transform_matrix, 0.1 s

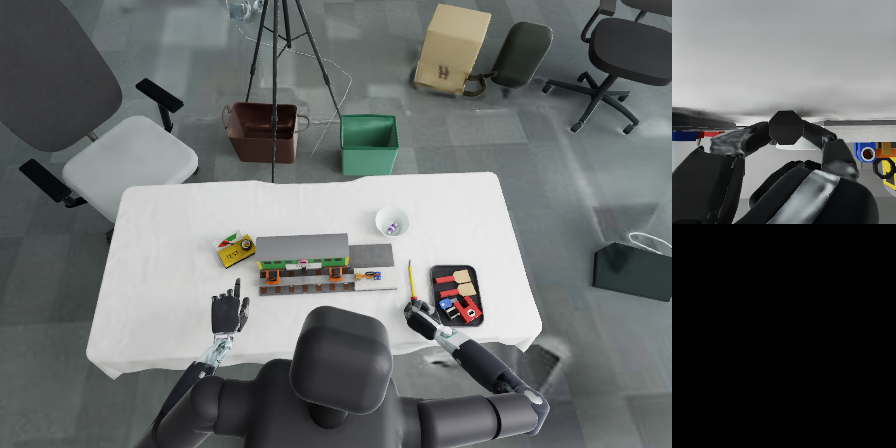R 338 -256 11, 87 14 -47, -15 99 1, 19, tips 17 20 127, 21 70 146, 6 39 86, -11 34 83, -29 33 81. L 296 264 161, 83 13 -55, 52 20 83, 56, tips -35 -3 127, -37 80 145, -11 34 85, 6 36 82, 22 39 80. Camera -10 -12 1197, 46 2 -89, 7 -100 2
right matrix: -0.463 -0.150 0.873 0.338 -0.062 0.989 0.137 -0.256 -0.884 0.010 -0.467 0.011; gripper: 0.019; thumb: 0.017 0.020 0.127; index: 0.021 0.070 0.146; middle: 0.006 0.039 0.086; ring: -0.011 0.034 0.083; little: -0.029 0.033 0.081
left matrix: -0.218 0.519 0.826 0.296 0.971 0.200 0.131 0.264 -0.097 0.831 -0.548 0.161; gripper: 0.056; thumb: -0.035 -0.003 0.127; index: -0.037 0.080 0.145; middle: -0.011 0.034 0.085; ring: 0.006 0.036 0.082; little: 0.022 0.039 0.080

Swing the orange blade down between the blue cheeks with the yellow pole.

right matrix: -0.458 -0.150 0.876 0.339 -0.066 0.989 0.135 -0.257 -0.887 0.004 -0.462 0.010; gripper: 0.041; thumb: 0.017 0.015 0.127; index: 0.021 0.075 0.147
left matrix: -0.217 0.519 0.827 0.296 0.971 0.199 0.130 0.264 -0.097 0.831 -0.547 0.161; gripper: 0.060; index: -0.036 0.080 0.145
